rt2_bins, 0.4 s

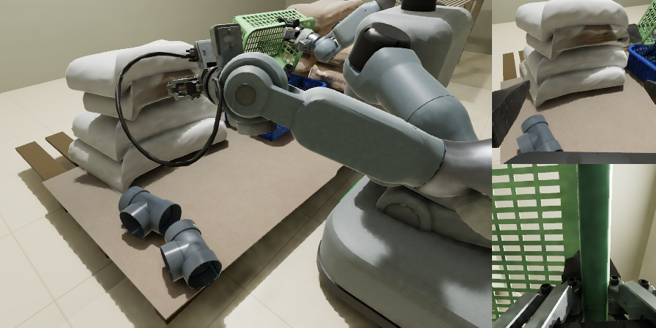R 685 -394 518, 95 -8 31, -31 6 95, 9. L 296 448 525, 88 -36 -29, -38 -93 0, 101. Camera -207 848 756, 54 -61 -58, -75 -66 0

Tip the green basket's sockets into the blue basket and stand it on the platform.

0 111 132 125 125 110 128 255 128 128 128 128 128 128 0
